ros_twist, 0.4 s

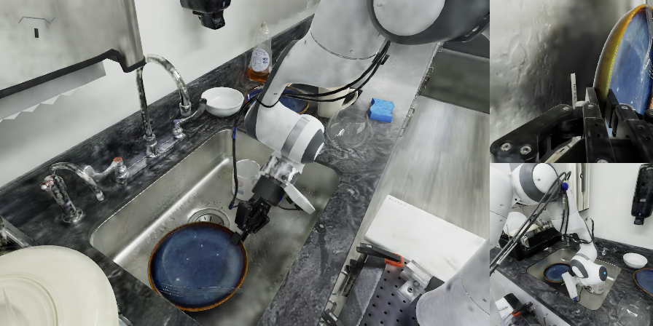R 454 83 -86, 4 79 -61, 18 59 78, 12. Camera 194 451 545, 43 -62 -65, -80 -60 5

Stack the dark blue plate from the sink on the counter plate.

twist: {linear: {x: 0.001, y: 0.000, z: 0.001}, angular: {x: 0.00, y: -0.01, z: -0.01}}
gripper: {position: 0.000}
